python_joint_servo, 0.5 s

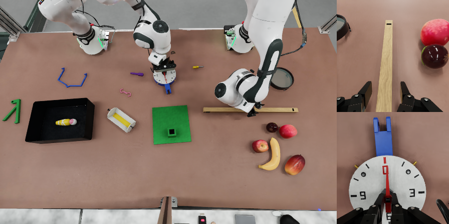R joints 48 23 16 -125 -10 147 63, 230 -17 62, -1 0 -100, 17 -99 0, 16. L joints -39 30 17 -125 47 124 -148, 486 525 50, 1 77 -64, 100 -2 0, 51. Camera 819 26 939, -33 -2 -94, 0 100 -2
right.servo_j([0.829, 0.402, 0.287, -2.179, -0.180, 2.569, 1.095])
right.gripper.move(0.016)
left.servo_j([-0.672, 0.519, 0.303, -2.184, 0.823, 2.156, -2.589])
left.gripper.move(0.051)

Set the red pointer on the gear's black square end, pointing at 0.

right.servo_j([0.836, 0.424, 0.279, -2.162, -0.193, 2.570, 1.101])
right.gripper.move(0.000)
left.gripper.move(0.050)
